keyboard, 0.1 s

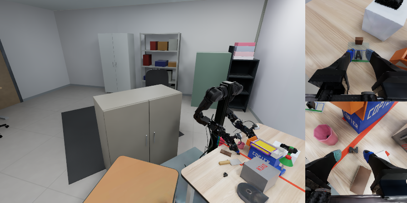R 679 800 923, 69 71 -15, -23 1 -97, 59. L 916 792 1038, 77 57 -30, -34 -2 -94, 31. Camera 843, 0 39 92, 100 0 0

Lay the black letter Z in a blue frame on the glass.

L> r3
